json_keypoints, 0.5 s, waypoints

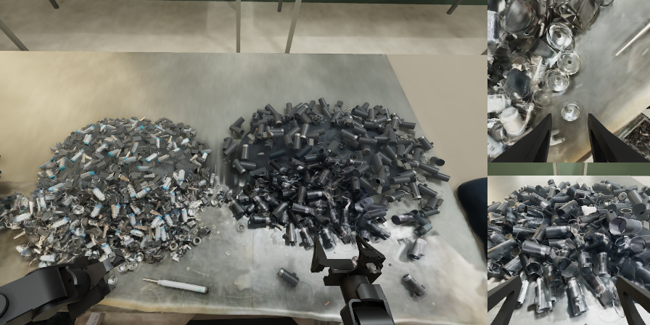R 437 -226 97, 93 0 -38, -1 -100 0, 99. L 359 332 23, 9 -12 -99, -81 -58 0, 39. Camera 361 13 646, 46 -3 -89, -1 -100 2
{"right": {"points": [326.1, -225.0, 141.9, 437.7, -166.0, 96.9, 437.0, -285.2, 96.7]}, "left": {"points": [348.2, 347.2, 141.6, 334.9, 315.4, 23.0, 382.6, 349.4, 23.0]}}

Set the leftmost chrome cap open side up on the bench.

{"left": {"points": [347.2, 345.1, 147.2, 334.2, 310.7, 29.1, 383.1, 345.5, 28.8]}}
